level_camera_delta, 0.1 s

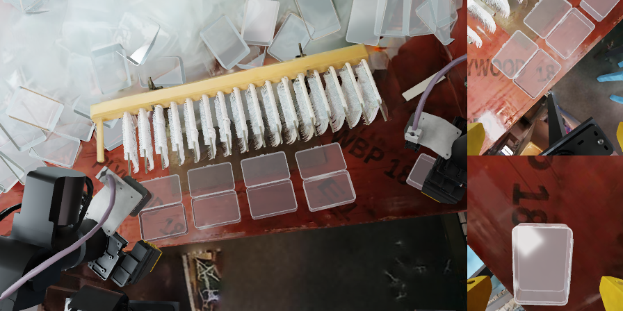R 257 861 270, -19 97 11, 49 0 87, 78. L -251 740 146, 25 91 32, 79 0 -61, 94. Camera 933, -11 94 33, 99 12 0

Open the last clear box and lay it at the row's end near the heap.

R500508499498504499500 L500500500500500500501
